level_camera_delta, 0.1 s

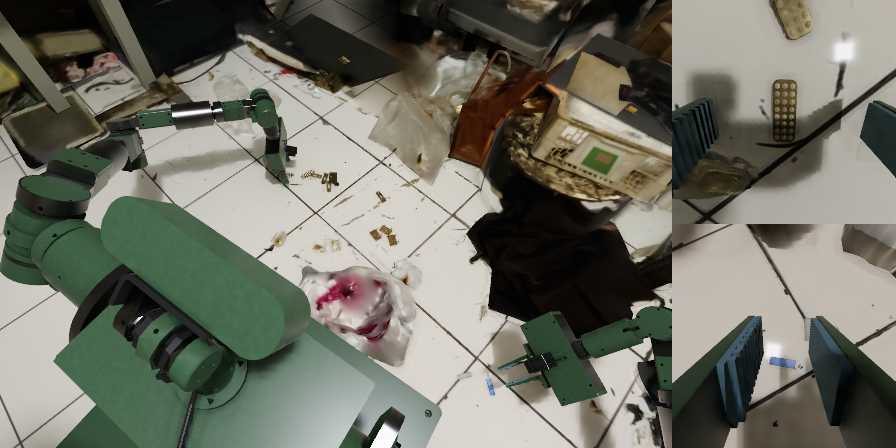R 367 836 145, -55 82 -14, -25 0 97, 28. L -161 939 789, 12 99 0, 3 -1 -100, 86. Camera 974, 0 85 53, 100 0 0

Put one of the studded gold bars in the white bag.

R500500500500500500501 L501506502500500500459
